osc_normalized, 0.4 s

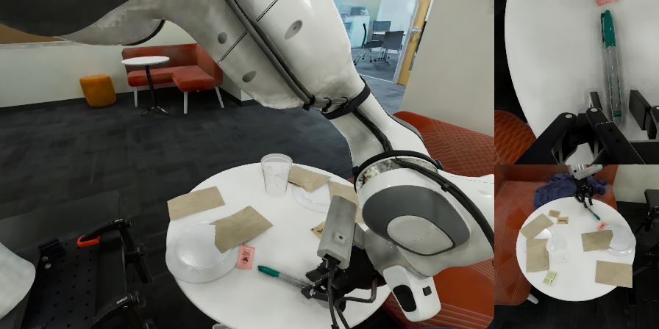R 527 -188 23, -38 46 -80, 80 60 -3, 36. Camera 299 -398 489, 37 77 -52, 89 -45 -4

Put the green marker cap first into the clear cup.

[-0.001, 0.000, -0.004, 0.006, -0.005, -0.008, 0.46]
